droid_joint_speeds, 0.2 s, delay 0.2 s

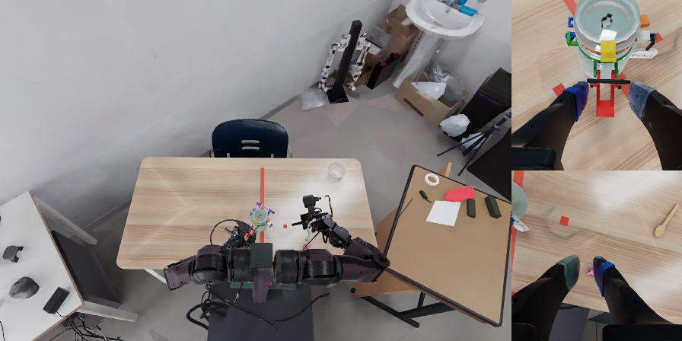R joints 15 68 -36 124 64 -30 -52, 259 -187 185, 41 10 -91, 25 -97 1, 12. L joints -4 -44 59 106 -32 24 10, 232 52 106, 68 -42 -60, -51 -86 2, 38. Camera -195 22 1337, 51 1 -86, 2 -100 0

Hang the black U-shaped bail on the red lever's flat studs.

[0.00, 0.00, 0.00, 0.00, 0.00, 0.00, 0.00, 0.86, -0.37, 0.07, 0.01, 0.26, -0.05, 0.12, 0.93, 1.00]
